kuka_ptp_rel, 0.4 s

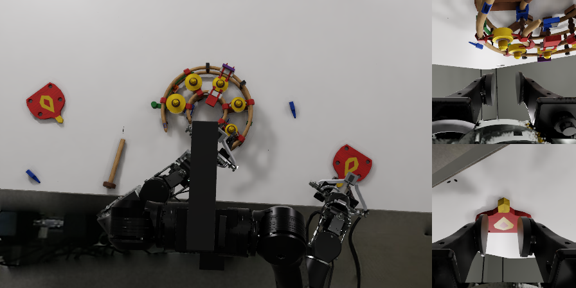R joints -34 15 27 100 29 1 -37, 149 -362 38, 56 -31 -77, 48 88 0, 37. L joints -3 -19 50 115 -8 12 41, 263 -31 140, 71 -50 -50, 60 80 4, 31. Camera 10 -17 1560, 15 1 -99, 7 -100 0

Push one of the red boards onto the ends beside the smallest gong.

R: PTP_REL {A1 0.61, A2 -0.02, A3 -0.65, A4 -2.39, A5 -0.35, A6 0.47, A7 1.91}
R: GRIP(37.7)
L: GRIP(31.5)
